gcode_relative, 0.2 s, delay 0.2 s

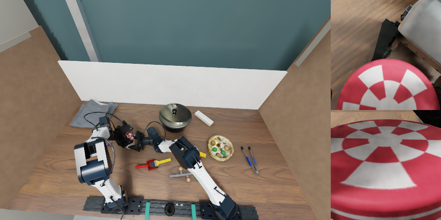R 357 284 42, -3 98 -21, 100 3 -1, 75. L 364 294 98, 43 -45 -78, -73 -68 -1, 91. Camera -84 45 882, 67 1 -74, 5 -100 2

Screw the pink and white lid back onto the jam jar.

T1 G91 G1 X0.0 Y0.0 Z0.0 A0.0 B0.0 C0.0 S55.2
T2 G91 G1 X0.3 Y0.0 Z-0.5 A0.0 B-0.2 C-0.1 S91.0
